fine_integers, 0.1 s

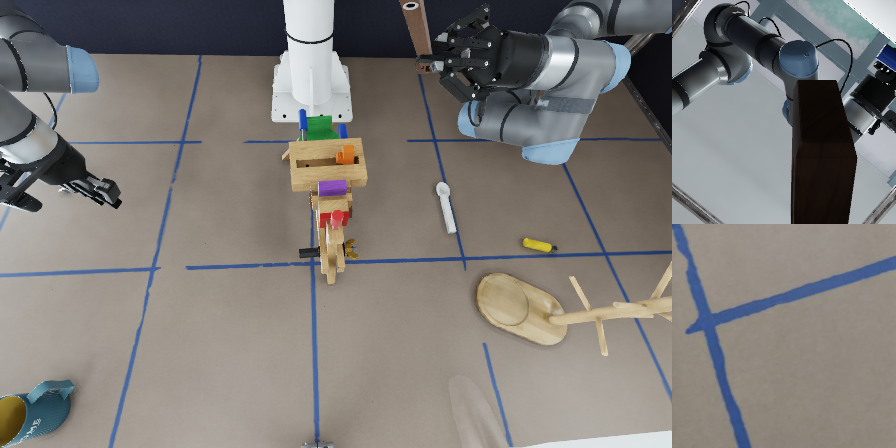R 485 -440 151, 1 -1 -100, -31 -95 0, 32. L 406 179 433, 0 -100 9, 78 -6 -63, 15. Camera 807 5 703, -41 7 -91, 6 100 5
48513,-44025,15144,30970,-4956,196,3176,40641,17864,43283,7596,15990,-17532,1467

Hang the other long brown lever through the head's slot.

48499,-44023,15135,30978,-4962,205,3200,39765,19415,43075,7831,15712,-17672,42
